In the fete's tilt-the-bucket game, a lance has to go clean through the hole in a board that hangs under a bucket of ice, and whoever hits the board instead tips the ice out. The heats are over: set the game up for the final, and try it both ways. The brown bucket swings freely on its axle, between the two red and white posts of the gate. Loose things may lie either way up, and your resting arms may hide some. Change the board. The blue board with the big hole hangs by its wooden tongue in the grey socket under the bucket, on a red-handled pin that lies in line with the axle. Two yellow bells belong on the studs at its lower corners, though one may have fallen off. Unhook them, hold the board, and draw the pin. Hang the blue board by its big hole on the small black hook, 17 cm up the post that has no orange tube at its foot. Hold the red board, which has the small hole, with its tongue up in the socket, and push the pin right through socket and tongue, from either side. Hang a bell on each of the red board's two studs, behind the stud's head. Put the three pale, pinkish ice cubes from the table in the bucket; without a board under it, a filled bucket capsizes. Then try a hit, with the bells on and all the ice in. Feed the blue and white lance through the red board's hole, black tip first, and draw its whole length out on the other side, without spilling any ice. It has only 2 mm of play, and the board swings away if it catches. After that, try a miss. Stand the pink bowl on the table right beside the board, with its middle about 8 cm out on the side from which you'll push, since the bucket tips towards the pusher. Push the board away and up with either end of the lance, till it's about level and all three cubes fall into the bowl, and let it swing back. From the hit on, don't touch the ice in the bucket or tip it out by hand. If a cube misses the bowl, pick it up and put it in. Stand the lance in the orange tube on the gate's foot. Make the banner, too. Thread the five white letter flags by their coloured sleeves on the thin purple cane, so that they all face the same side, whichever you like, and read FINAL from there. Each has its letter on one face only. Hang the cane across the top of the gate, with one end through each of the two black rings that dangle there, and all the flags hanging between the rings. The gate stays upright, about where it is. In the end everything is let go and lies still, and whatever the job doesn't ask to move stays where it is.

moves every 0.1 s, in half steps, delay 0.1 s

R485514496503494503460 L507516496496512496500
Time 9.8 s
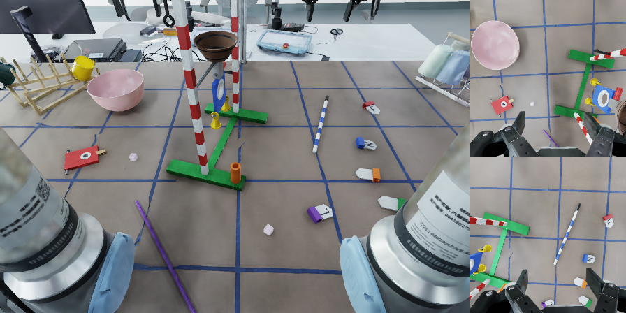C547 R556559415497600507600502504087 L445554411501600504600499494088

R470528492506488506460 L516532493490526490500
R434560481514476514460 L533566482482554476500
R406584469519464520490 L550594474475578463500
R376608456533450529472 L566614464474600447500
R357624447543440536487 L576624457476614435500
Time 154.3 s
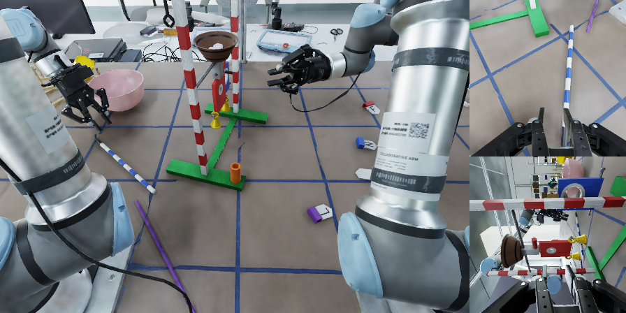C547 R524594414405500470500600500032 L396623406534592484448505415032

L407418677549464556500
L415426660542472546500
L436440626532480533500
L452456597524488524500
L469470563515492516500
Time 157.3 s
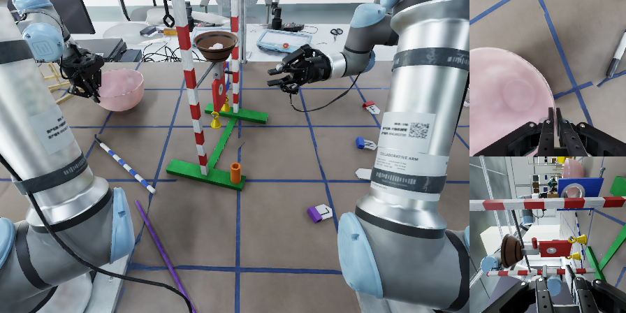C547 R524594414405500470500600500032 L382625434505599514461515409006

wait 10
L501484499
L503464497
L530452493499524499494
L557442490499546501494
L592454483499574501495
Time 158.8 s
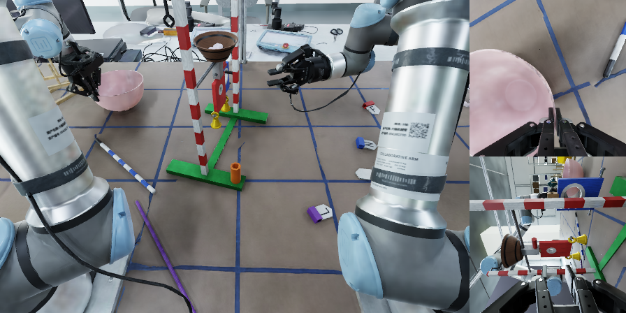C547 R524594414405500470500600500032 L383621433506599512457513411005

L618468478499596501495
L633480471499610501495
L642490466499618501495
L645494457500624500495
L645498451500626500495
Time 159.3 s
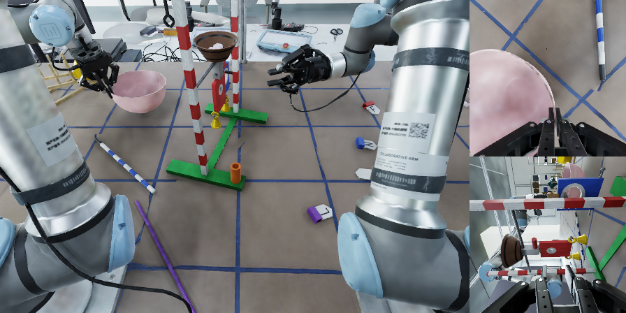C547 R524594414405500470500600500032 L402618429510599506417512445005

L644498444500626497495
L641498441501626496495
L637504440501618496495
L631508440501610496495
L617524448501582496495
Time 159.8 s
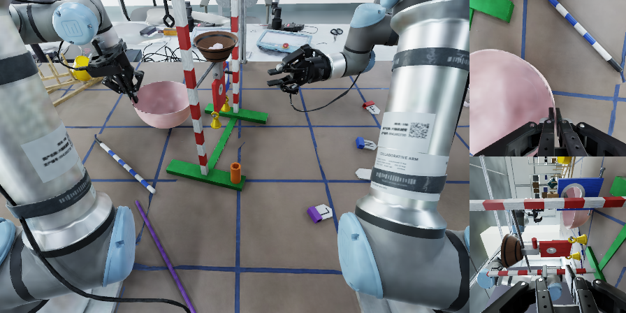C547 R524594414405500470500600500032 L423618421513599499401513506005

L604538455501556496495
L591538465500532497495
L583534470501518499495
L578524474501508499495
L573516477
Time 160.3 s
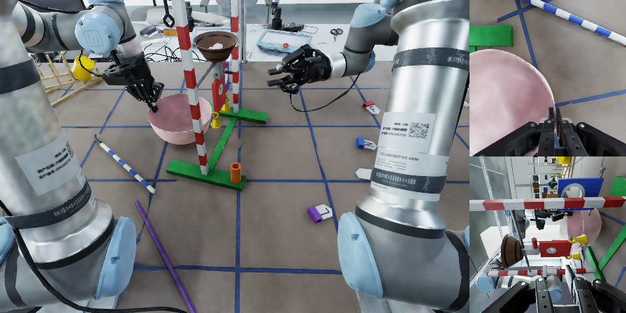C547 R524594414405500470500600500032 L437623415513599496405514529005

L561510480
L553508482
L536506488
L523504492
L514502495500500500527
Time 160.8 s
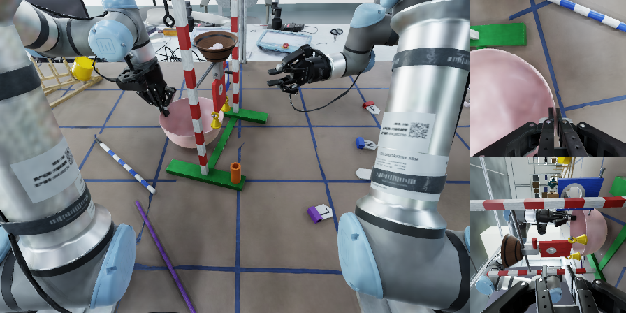C547 R524594414405500470500600500032 L445625413514599496405514529006

L509502497500500500527
L504500499500500500527
L501500499500500500527
L500500500500500500519
hold
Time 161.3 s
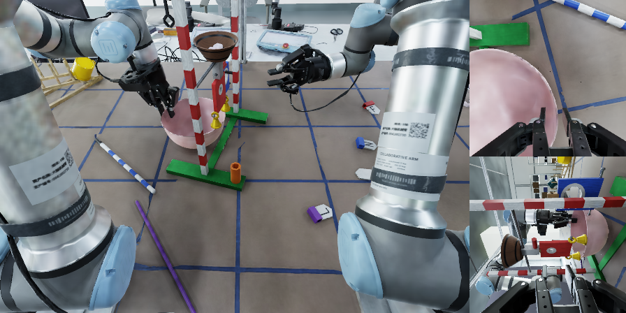C547 R524594414405500470500600500032 L446625412514599496405514529033

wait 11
L500480500
L500462500
L482436490497490500500
L464416480499480501500
L422434456497452503500
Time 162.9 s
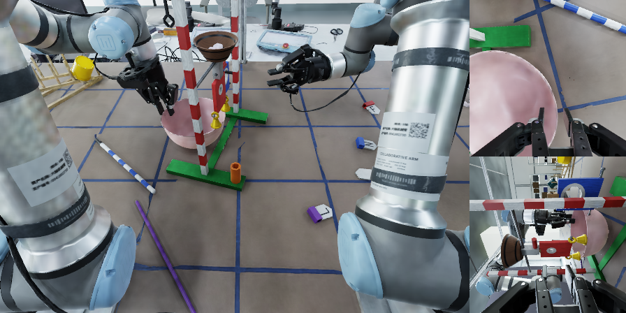C547 R524594414405500470500600500032 L445620412514599495405514527033

L385456436497426503500
L353496425501400504500
L332526421504382504500
L325546419501372510500
L323558418496370515500
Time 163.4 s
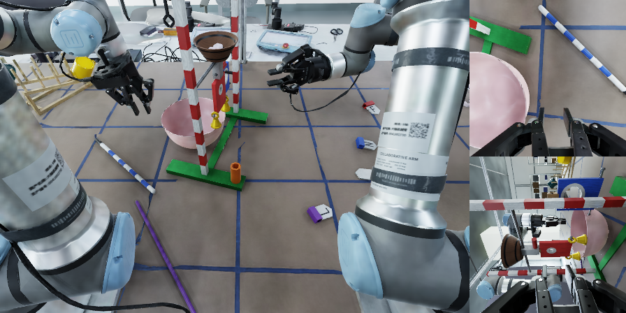C547 R524594414405500470500600500032 L425617402512599502402512483033

L340558424491382517500
L357556433488394520500
L391546447490418515500
L416536459491436514500
L447524474496458510500
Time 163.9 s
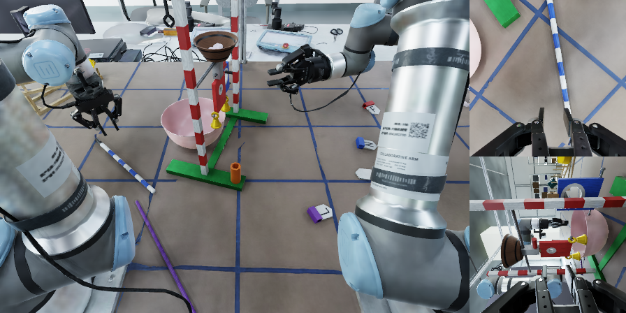C547 R524594414405500470500600500032 L404625392503600501426503433033

L468514484497476506500
L483508491499488504500
L490504496499494501500
L496502499
hold
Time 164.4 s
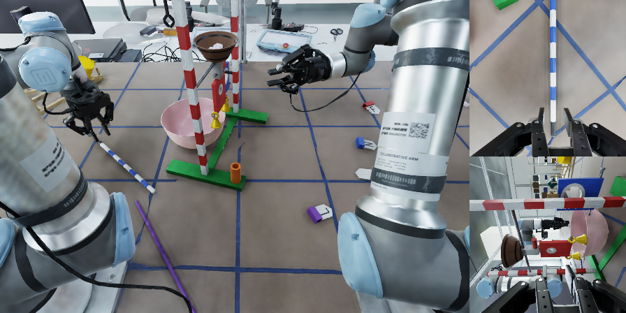C547 R524594414405500470500600500032 L400627391500600500433500426033

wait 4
L499522499
L499548499
L499574499
L500596497
L501590499
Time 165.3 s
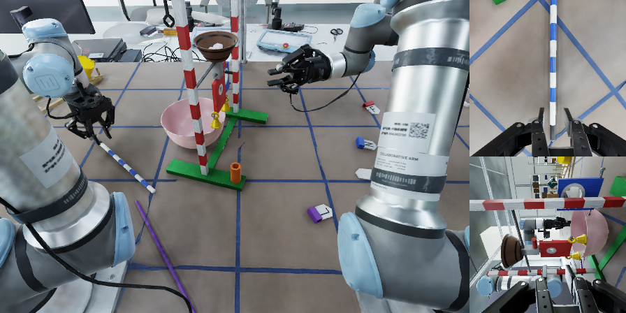C547 R524594414405500470500600500032 L399633391500600500433500425033

L501578499
L501554499
L501534499
L501518499500500500468
L501510499500500500468
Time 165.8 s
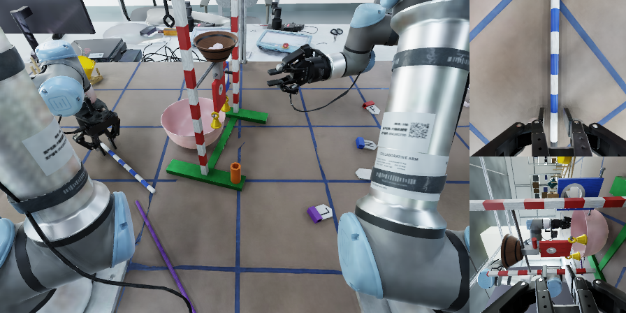C547 R524594414405500470500600500032 L399642391500600500433500425033

L501504499500500500468
hold
L501498499500500500478
L501498499500500500489
L501498499500500500489
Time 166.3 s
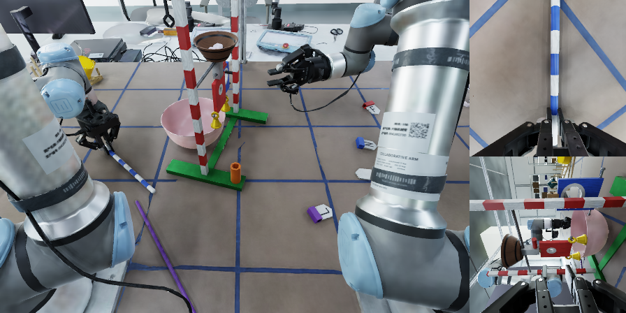C547 R524594414405500470500600500032 L400643390500600500434500425011

L501498499500500500489
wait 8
L500480500
L500460500
L507424504500492497490
L513394510497486494490
L539374532495462489490
L561362552493440484490
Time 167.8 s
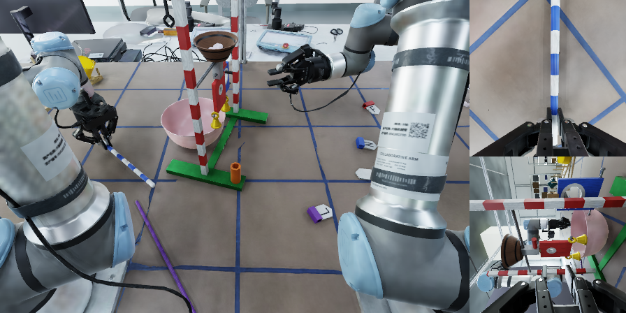C547 R524594414405500470500600500032 L401634391502600499437500423011

L584358566493418490490
L598358575493404496490
L602378568497408503490
L602398560500418506490
L598430536503442506490
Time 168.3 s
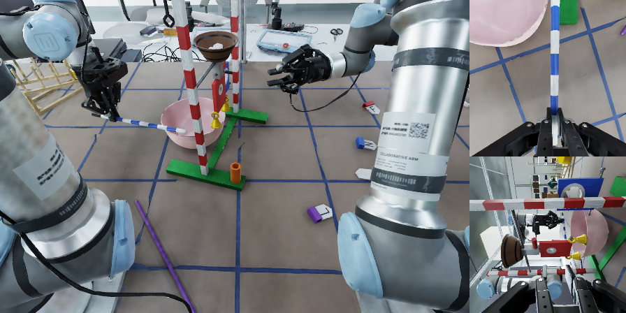C547 R524594414405500470500600500032 L414614401506600498475499403011

L592456514501464504490
L589484497501480499490
L587504486502490493490
L587518480499496487490
L587528477499498484490
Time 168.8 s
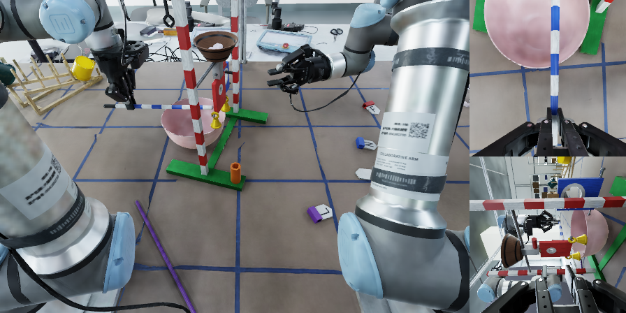C547 R524594414405500470500600500032 L427610402506600499490500400011

L588528476497500480490
L590526475499500479490
L591522473498500477490
L592516472498500477490
L594508473498500475490
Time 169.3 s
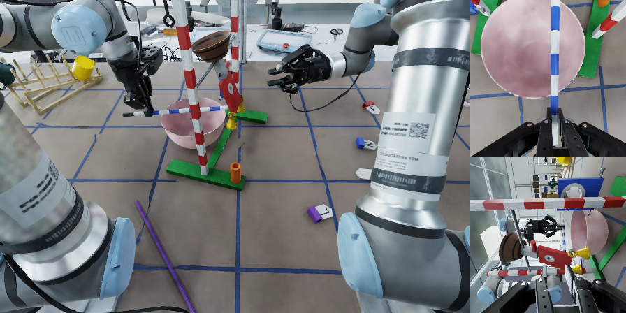C547 R524594414405500470500600500032 L441613398516599498490500400011

L595500472498500475490
L588492476498500475490
L582486479498500477490
L572480480499500479490
L565476481497500480490
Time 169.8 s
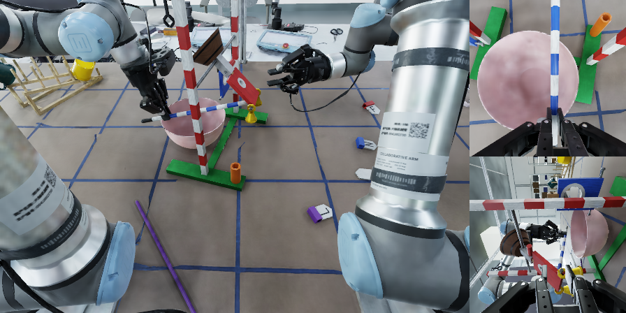C547 R524594414405500470500600500032 L454613394529596497490500400011

L560472484497500480490
L555470485497500480490
L551464487499500479490
L548460489499500479490
L541458494497500480490
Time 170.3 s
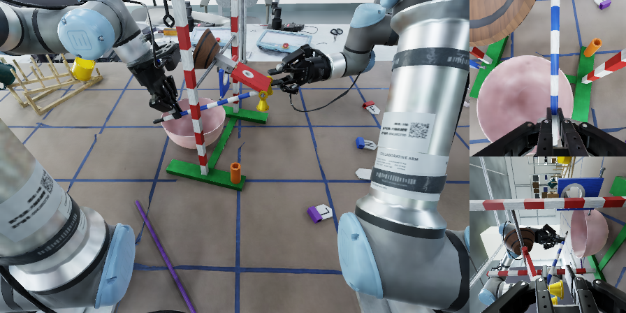C547 R524594414405500470500600500032 L462608392538592496490500400011

L534458495499500482490
L523468498499500487490
L514476500500500492490
L507486502
L503492503
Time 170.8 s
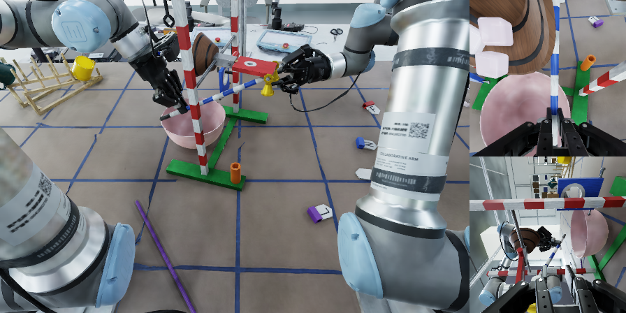C547 R524594414405500470500600500032 L466604391545589495490500400011

L490510504501500504490
L480528505503500511490
L457546511501500521490
L438560513502500528490
L420560519502500534490
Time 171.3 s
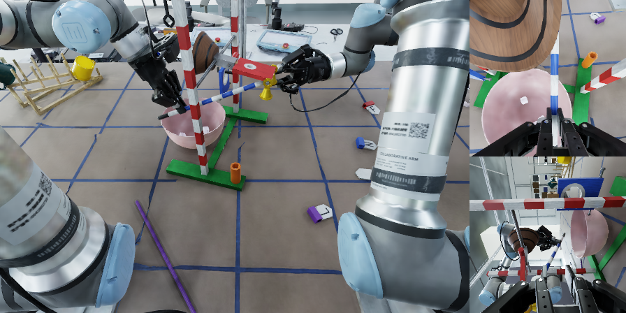C547 R524594414405500470500600500032 L463606392540591496490500400011

L406556521502500534490
L396544525502498534490
L391534528502498534490
L389520529502500531490
L392508529502500531490
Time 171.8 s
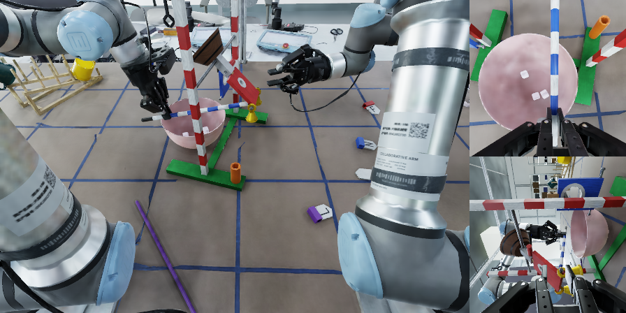C547 R524594414405500470500600500032 L449613396524597498490500400011

L405498528502500525490
L418494524501500521490
L430490520501500518490
L439488517501500516490
L443486516500500514490
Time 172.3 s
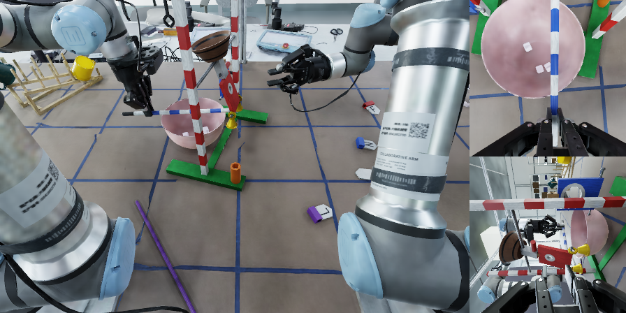C547 R524594414405500470500600500032 L436612400512599499490500400011

L447484515501500513490
L447482515501500513490
L450480515501500513490
L450476515501500513490
L452474513501500513490
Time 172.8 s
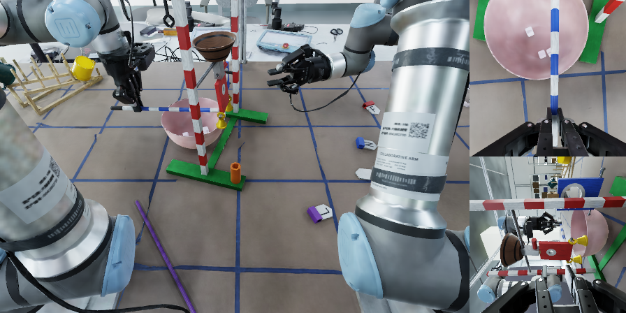C547 R524594414405500470500600500032 L428610402506600499490500400011

L445482517500500508490
L437490519
L439500517500500500490
L442508517
L459510512
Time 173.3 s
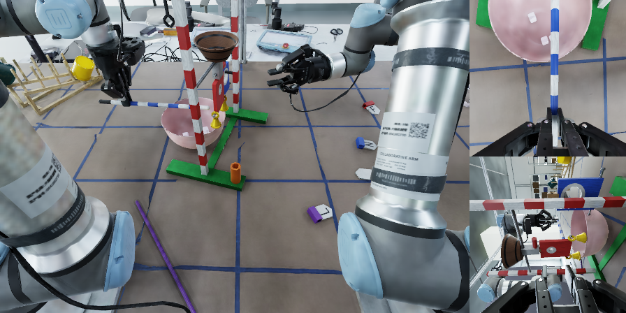C547 R524594414405500470500600500032 L420607404503600500490500400011

L473508509
L484506507
L491504503
L496504501
L497504500
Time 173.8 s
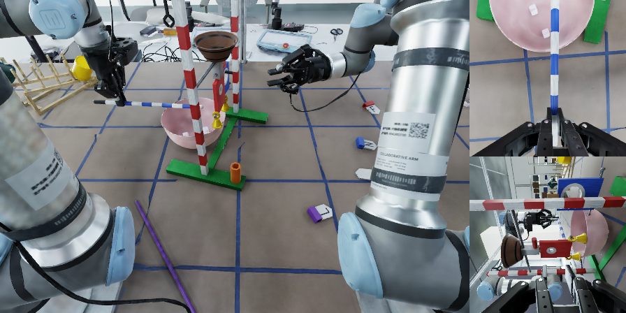C547 R524594414405500470500600500032 L417608405504600500490500400011

hold
hold
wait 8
R492496486509498497500 L503480500499504499490
R482492473516494493500 L506460500499510499490
R461480440538486482500 L514416495500520497490
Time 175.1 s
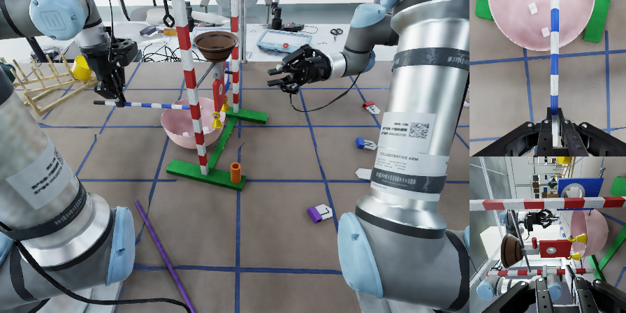C547 R523594414405501470501600501032 L417608405504600499489499401011

R442470411557480475500 L521378490501530496490
R427460384580474465500 L548362475500534494490
R416454367598472458500 L573358463500536494490
R416448364608476454500 L605390454500526497490
R417442369612480455500 L630424450500518497490
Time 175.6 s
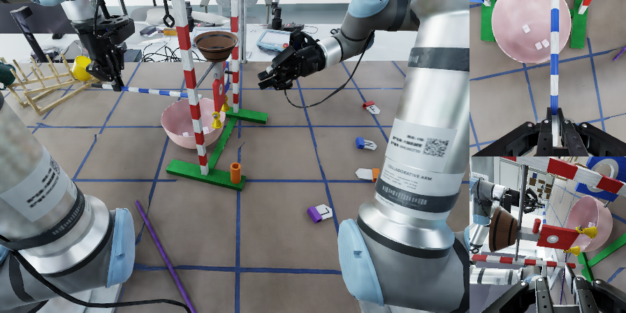C547 R514589398411529464514592538032 L423591402506600498474500403011

R430442387605488462500 L648456449500510500490
R441442401595492469500 L656476449
R456450426577496479500 L651488452
R467458443558500485500 L642492454
R479472461538500491500 L615496461
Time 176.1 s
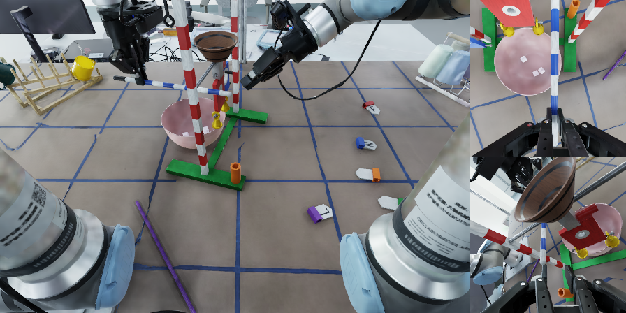C547 R504581383421558481525559577032 L445585395506600498470499404011

R488482476523500495500 L591496470
R493490487511500497500 L561498480
R496496493507500499500 L536498488
R497498497 L520498495
L510498499
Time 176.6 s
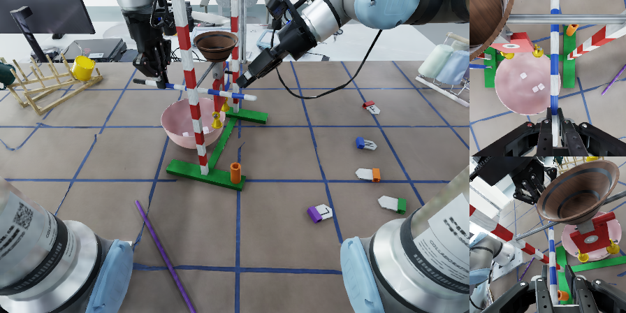C547 R503579381422561487526550582032 L456585391506600498470499405011

L506498500
hold
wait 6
R486510497
R472518494499500499500
R458528491
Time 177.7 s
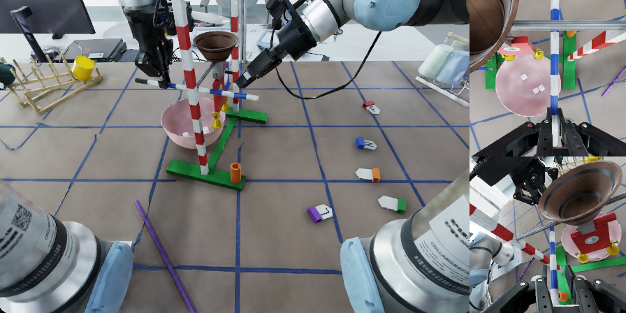C547 R502579380422561488526550583032 L457585391506600498470500405011

R448536489
R451536489
R456532492
R469524494
R480516497
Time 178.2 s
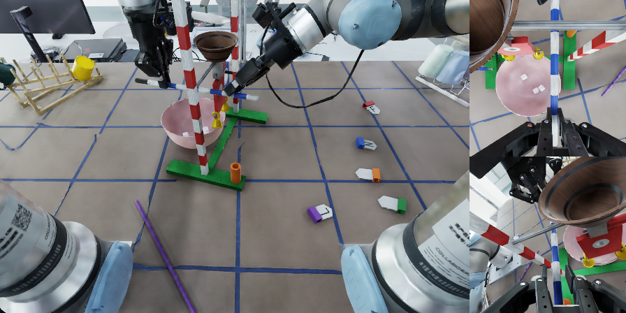C547 R495583379422562487526550583032 L457585391506600498470500405011

R490510498499500499468
R494506500499500499468
R497504500499500499468
hold
R499500501500500500483
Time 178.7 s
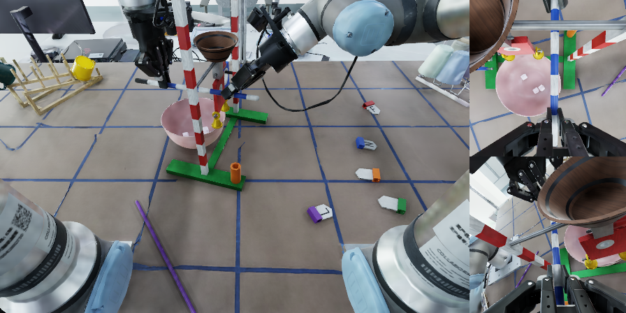C547 R494585378423562487527550582013 L457585391506600498470500405011

R499500501500500500488
R500500503500500500488
R500500503500500500488
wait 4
L500500500500500500522
L500500500500500500522
L500500500500500500522
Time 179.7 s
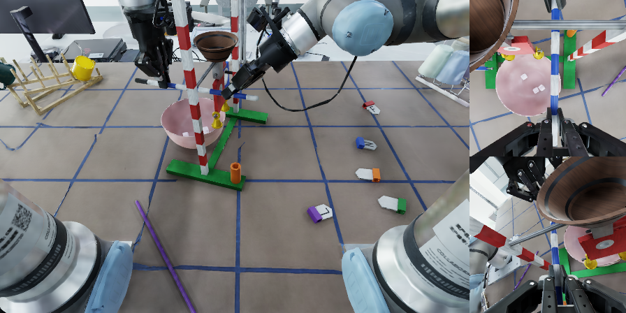C547 R494585378423562487527550582012 L456585391506600498470500405011

L500500500500500500522
L500500500500500500516
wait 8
L499480499
L497458500
L497444500
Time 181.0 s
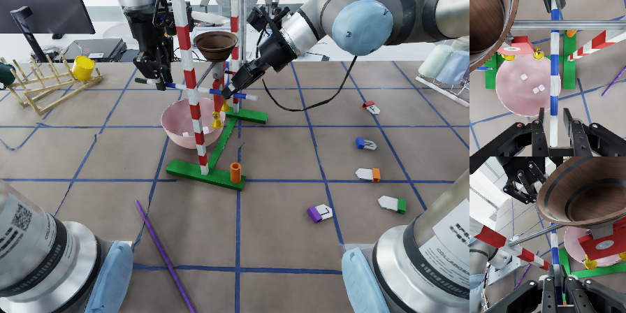C547 R494585379423562487527550582012 L456584391506600498470499405032

L496436501
L496450501
L497466503
L499478501
L499488501
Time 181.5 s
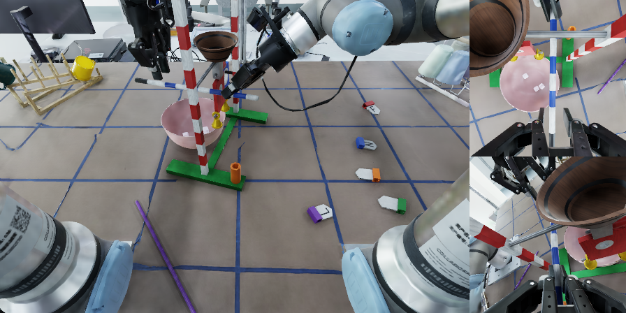C547 R494585379423562487527550582012 L456577391506600498470499404032

L499492501
L500494500
L500496500
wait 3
R520500492 L496504493499488499500
R541500485 L495510486497474497500
R587500472 L489524466494444494500
R625500460 L485540447492418494500
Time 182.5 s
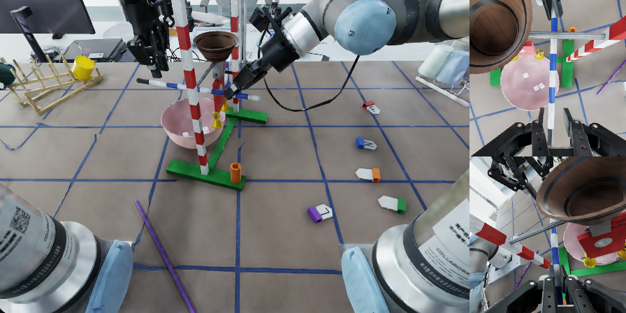C547 R497585378423562487527550582012 L456577390507600497477499403032

R659500449 L480558425489392494500
R682500441 L477572408486374494500
R695500434 L475588388486364497500
R701498431 L474602372487358498500
R685490427478512488490 L473612360487354501500
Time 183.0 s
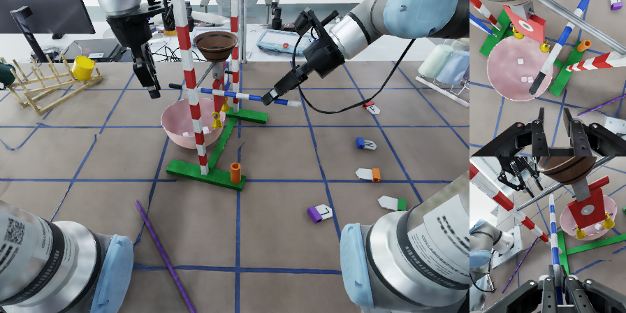C547 R523585370423563487527550582012 L452587377511599497536493407032

R667480422457526475490 L474622350489352503500
R610470432431546461490 L476622348489352505500
R557460447415564449490 L477622350489352508500
R503454469402580447490 L480616355489352511500
R465450487396592447490 L480612361489350511500
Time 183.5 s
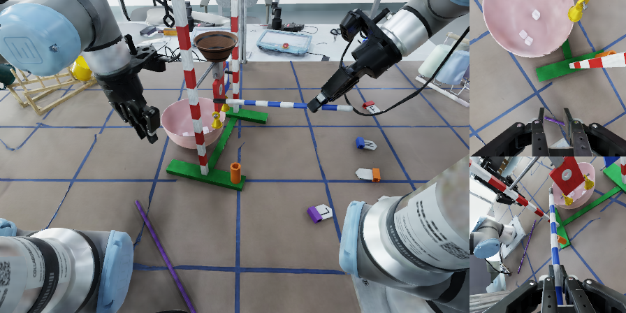C547 R541581361431570482551565557012 L449604355510600499591491459032

R426444499395602454490 L482610367490354513500
R398438507395610460490 L482610372493356513500
R373428506392616466490 L483602385494372511500
R351418505387622470490 L483594396497386511500
R342410497385626470490 L486576419498412510500
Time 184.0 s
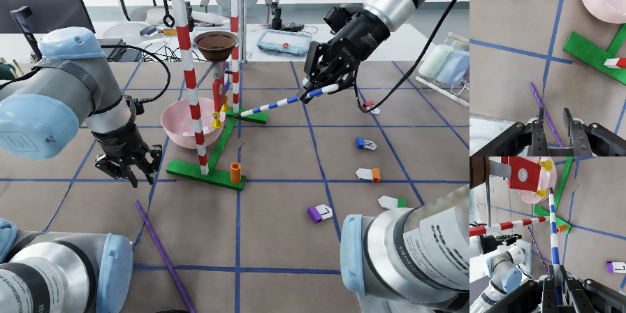C547 R531574361436574478577564492012 L446620336504600500595497531032

R333404492380628468490 L488560436498432507500
R333404486379628467490 L491540459500456506500
R336406483379628464490 L495524474500474503500
R349422482386618466490 L497514486500486503500
R362438481396608467490 L499508493499494501500
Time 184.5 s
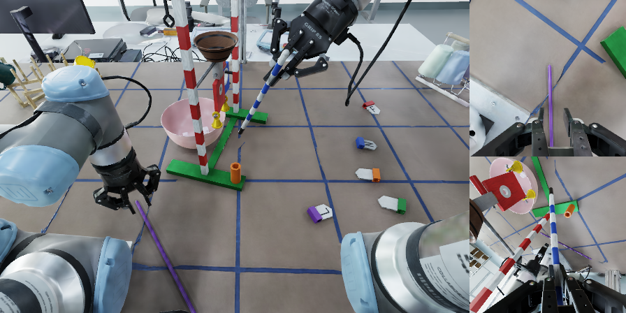C547 R513564360434572477563536432012 L445627328500600500583499556032

R390468484416586473490 L499504496
R415494487437564481490
R444506491456542487490
R468508495476524493490
R483508497487512496490
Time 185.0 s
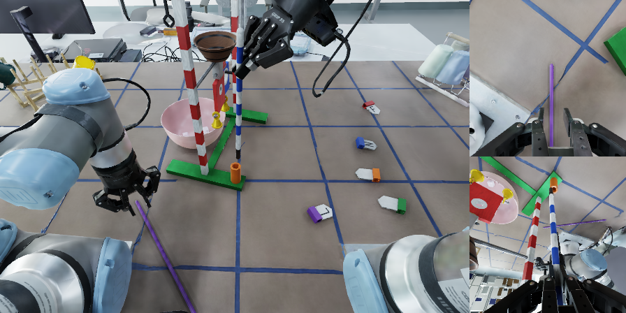C547 R500561359434571476536502407012 L445627328500600500582500557032

R492506497496504499490
R496504499
hold
hold
hold
